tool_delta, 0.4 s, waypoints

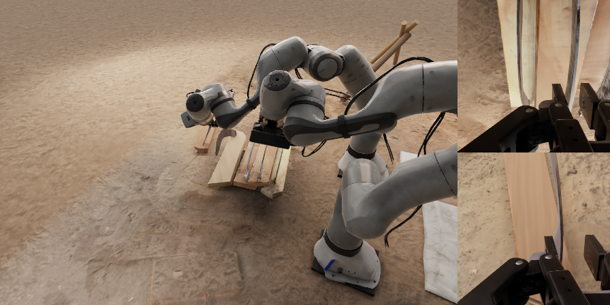R -110 773 1095, 5 74 67, 93 21 -31, 29. L 152 635 794, 9 91 42, -96 -4 28, 18. Camera 943, -1 66 75, 100 1 0

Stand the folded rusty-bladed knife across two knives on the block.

R500500500500500500501 L497493489501511500499
